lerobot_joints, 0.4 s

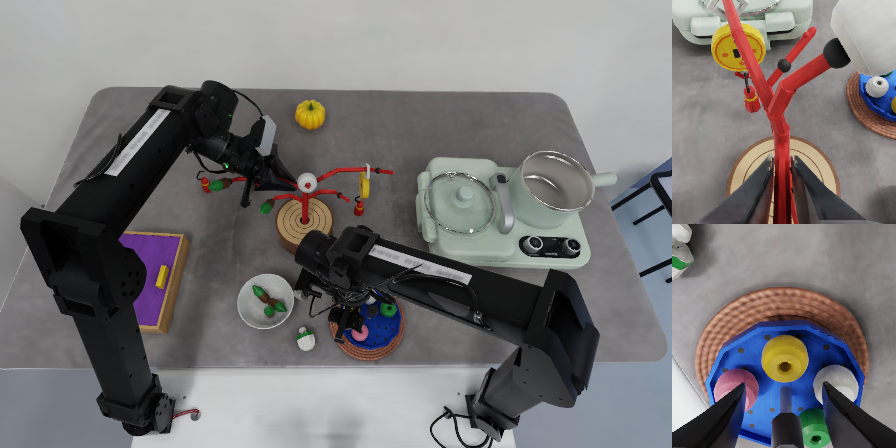R joints 55 101 76 -67 1 -15, 183 -60 80, -2 -10 -100, 94 -33 1, 45. L joints -15 118 110 -71 50 76, 385 66 197, -8 -77 -64, -99 11 0, 8. Camera 0 6 770, 46 -4 -89, -1 -100 4
{"right_j1.pos": 54.5, "right_j2.pos": 101.3, "right_j3.pos": 75.7, "right_j4.pos": -67.5, "right_j5.pos": 0.8, "right_j6.pos": -14.7, "right_grip.pos": 49, "left_j1.pos": -15.4, "left_j2.pos": 117.7, "left_j3.pos": 110.3, "left_j4.pos": -71.1, "left_j5.pos": 50.5, "left_j6.pos": 76.2, "left_grip.pos": 9}

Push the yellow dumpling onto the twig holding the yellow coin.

{"right_j1.pos": 53.6, "right_j2.pos": 98.8, "right_j3.pos": 68.4, "right_j4.pos": -58.0, "right_j5.pos": -0.8, "right_j6.pos": -16.1, "right_grip.pos": 49, "left_j1.pos": -15.7, "left_j2.pos": 117.7, "left_j3.pos": 109.5, "left_j4.pos": -70.8, "left_j5.pos": 48.0, "left_j6.pos": 75.8, "left_grip.pos": 0}
